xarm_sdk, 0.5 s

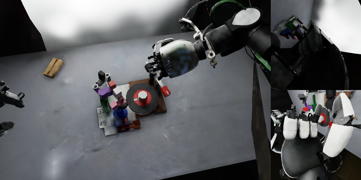R 537 -123 172, 20 8 -98, 32 -95 -1, 33, tips 43 103 69, 46 45 74, 27 74 4, 40 74 -9, 51 73 -27. L 414 314 191, -20 -64 -74, 79 -56 26, 41, tips 34 -106 71, 35 -39 73, 12 -75 5, 24 -77 -10, 38 -77 -26. Camera 224 18 640, 42 -7 -90, -16 -99 0
right.set_servo_cartesian([537.5, -122.7, 172.4, -179.2, -12.5, 18.3])
right.set_gripper_position(293)
right.move_thumb(42.9, 103.1, 69.2)
right.move_index(45.6, 44.6, 74.1)
right.move_middle(26.8, 74.3, 4.5)
right.move_ring(40.2, 74.3, -9.0)
right.move_little(51.4, 72.9, -27.0)
left.set_servo_cartesian([414.1, 313.8, 191.2, 160.9, 38.0, 42.8])
left.set_gripper_position(363)
left.move_thumb(34.2, -105.6, 71.0)
left.move_index(35.0, -39.1, 72.6)
left.move_middle(12.3, -74.6, 4.9)
left.move_ring(24.2, -76.5, -9.6)
left.move_little(38.1, -77.5, -25.8)

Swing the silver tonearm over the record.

right.set_servo_cartesian([538.5, -117.5, 160.1, -179.1, -10.0, 18.9])
right.set_gripper_position(351)
right.move_thumb(42.9, 102.9, 69.2)
right.move_index(45.6, 44.7, 74.1)
left.set_servo_cartesian([414.0, 313.9, 191.0, 160.9, 38.0, 42.9])
left.set_gripper_position(348)
left.move_thumb(34.2, -105.4, 71.0)
